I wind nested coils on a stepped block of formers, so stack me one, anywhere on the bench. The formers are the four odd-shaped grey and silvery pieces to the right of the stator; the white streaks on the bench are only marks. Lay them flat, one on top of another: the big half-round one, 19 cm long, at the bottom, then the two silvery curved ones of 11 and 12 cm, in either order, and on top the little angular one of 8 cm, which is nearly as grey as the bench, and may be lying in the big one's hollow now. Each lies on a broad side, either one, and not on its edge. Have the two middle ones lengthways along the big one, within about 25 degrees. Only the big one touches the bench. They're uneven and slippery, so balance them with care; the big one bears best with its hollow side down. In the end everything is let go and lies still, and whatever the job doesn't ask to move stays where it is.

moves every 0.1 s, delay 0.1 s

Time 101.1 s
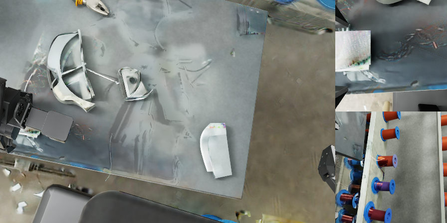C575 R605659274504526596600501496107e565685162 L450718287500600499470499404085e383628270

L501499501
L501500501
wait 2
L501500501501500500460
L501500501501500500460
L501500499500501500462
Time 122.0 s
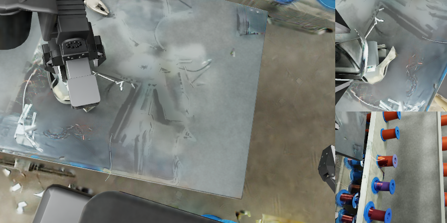C575 R605659274504526596600501496107e565685162 L481694314499600498403498477071e402617290

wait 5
L500493500
L500487500
L500472505
L499462508
L498460518502500499511
L496463524502499499511
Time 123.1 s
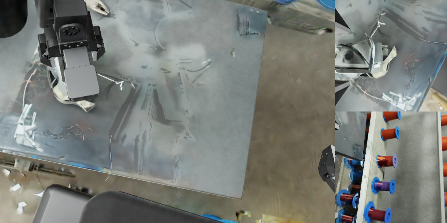C575 R605659274504526596600501496107e565685162 L480683315498600496403497478073e401614290

L496472522502499499512
L498481516502500500506
L499491508
L501496503
hold
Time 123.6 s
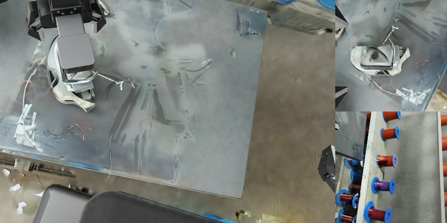C575 R605659274504526596600501496107e565685162 L479674322498600498403498477085e402611290

hold
hold
hold
hold
hold
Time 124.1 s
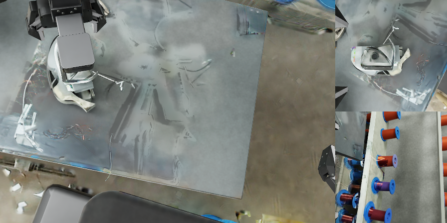C575 R605659274504526596600501496107e565685162 L479673322498600498403498477085e402611290

hold
hold
hold
hold
hold
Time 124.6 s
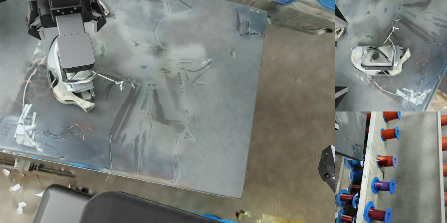C575 R605659274504526596600501496107e565685162 L479673322498600498403498477085e402611290

hold
hold
hold
hold
hold
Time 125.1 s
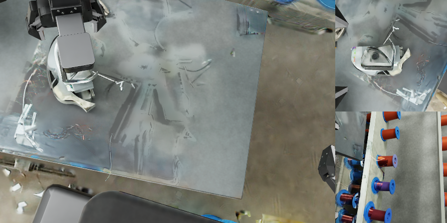C575 R605659274504526596600501496107e565685162 L479673322498600498403498477085e402611290

done
